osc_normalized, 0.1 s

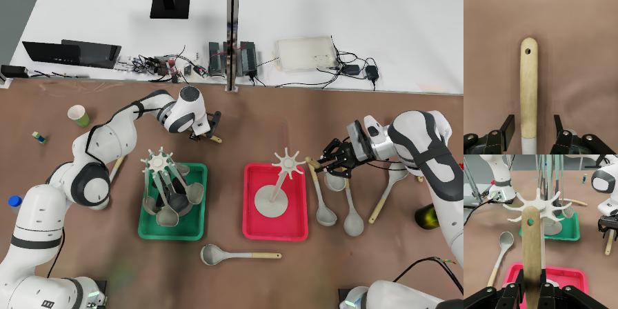R 405 -290 377, -13 78 -61, 99 16 -2, 21. L 695 134 30, 9 -3 -100, -94 33 -9, 50. Camera 25 -16 1267, 42 0 -91, 4 -100 2

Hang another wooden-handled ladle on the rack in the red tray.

[0.001, 0.001, -0.002, 0.000, 0.000, 0.000, 1.00, -0.003, 0.001, 0.000, 0.000, 0.000, 0.000, -0.15]
